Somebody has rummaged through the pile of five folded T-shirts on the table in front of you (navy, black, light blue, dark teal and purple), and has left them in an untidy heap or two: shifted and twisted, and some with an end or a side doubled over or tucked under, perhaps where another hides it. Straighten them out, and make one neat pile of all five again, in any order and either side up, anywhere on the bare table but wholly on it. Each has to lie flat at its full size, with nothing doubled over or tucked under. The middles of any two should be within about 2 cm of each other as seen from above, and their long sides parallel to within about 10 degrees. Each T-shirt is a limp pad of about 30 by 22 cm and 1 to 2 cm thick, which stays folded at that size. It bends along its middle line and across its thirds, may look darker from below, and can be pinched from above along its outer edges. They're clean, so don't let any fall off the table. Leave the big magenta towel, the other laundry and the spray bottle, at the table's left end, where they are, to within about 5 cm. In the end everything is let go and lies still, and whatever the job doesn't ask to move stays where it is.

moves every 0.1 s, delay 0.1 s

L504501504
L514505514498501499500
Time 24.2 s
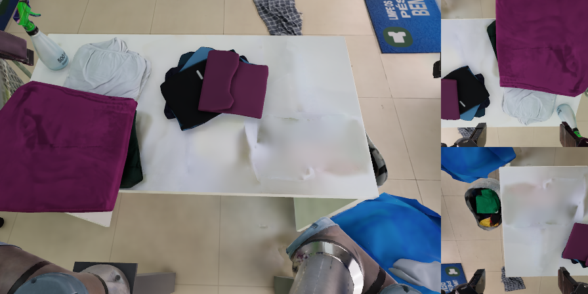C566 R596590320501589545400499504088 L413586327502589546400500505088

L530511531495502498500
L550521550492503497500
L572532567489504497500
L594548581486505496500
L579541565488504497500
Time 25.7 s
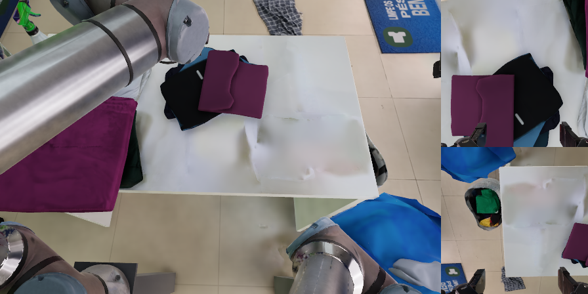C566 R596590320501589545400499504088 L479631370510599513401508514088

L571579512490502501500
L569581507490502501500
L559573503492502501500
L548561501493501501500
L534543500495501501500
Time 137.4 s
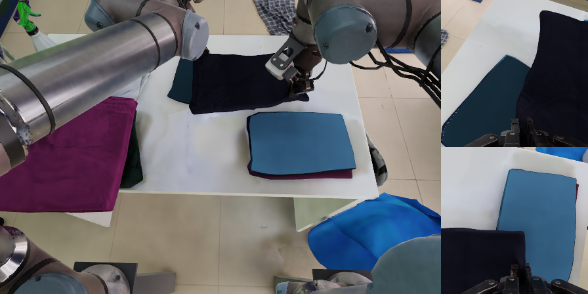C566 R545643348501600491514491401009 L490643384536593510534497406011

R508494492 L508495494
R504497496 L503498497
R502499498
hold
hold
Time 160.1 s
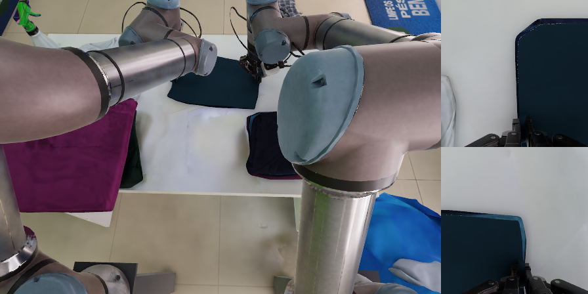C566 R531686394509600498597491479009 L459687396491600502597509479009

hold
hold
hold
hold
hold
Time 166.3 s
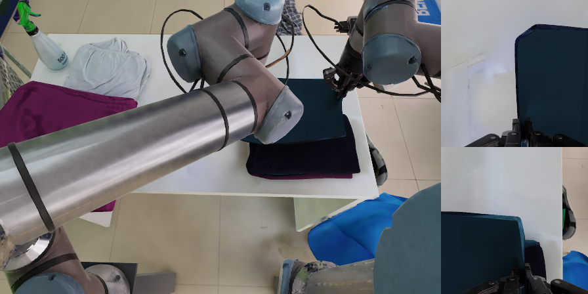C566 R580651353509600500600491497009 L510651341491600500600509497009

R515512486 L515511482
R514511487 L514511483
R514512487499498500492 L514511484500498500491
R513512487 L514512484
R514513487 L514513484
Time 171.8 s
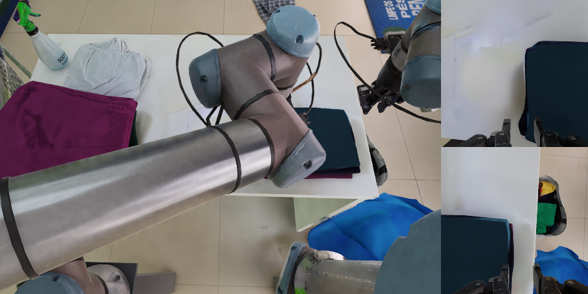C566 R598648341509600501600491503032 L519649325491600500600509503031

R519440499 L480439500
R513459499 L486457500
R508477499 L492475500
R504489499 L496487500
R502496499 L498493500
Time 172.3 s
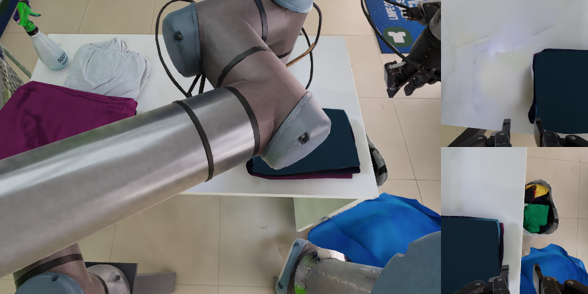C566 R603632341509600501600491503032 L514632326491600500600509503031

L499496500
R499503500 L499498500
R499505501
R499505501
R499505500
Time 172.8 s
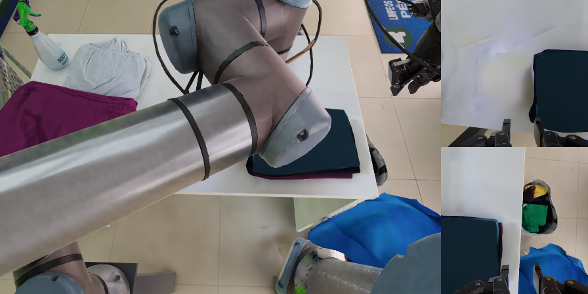C566 R604630341509600501600491503032 L514631326491600500600509503031

R499504500
R499502500
hold
hold
hold
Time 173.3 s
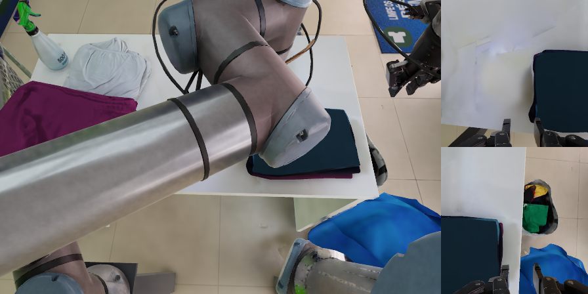C566 R604631341509600501600491503032 L514631326491600500600509503031

hold
hold
hold
hold
hold
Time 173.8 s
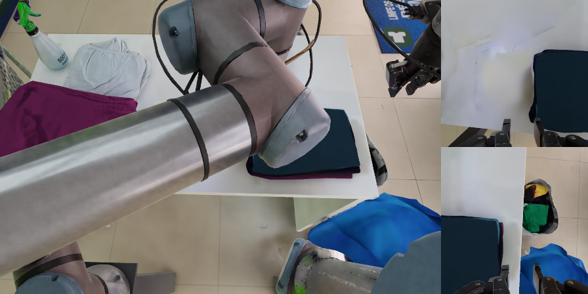C566 R603631341509600501600491503032 L514631326491600500600509503031

hold
hold
hold
hold
hold
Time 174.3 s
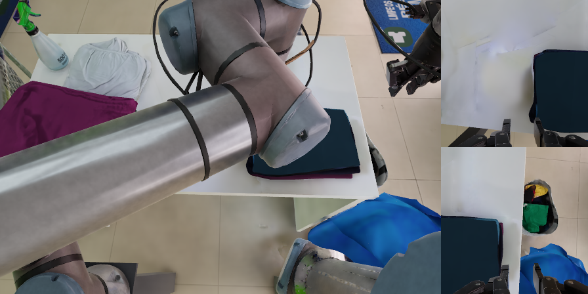C566 R604631341509600501600491503032 L514631326491600500600509503031

done
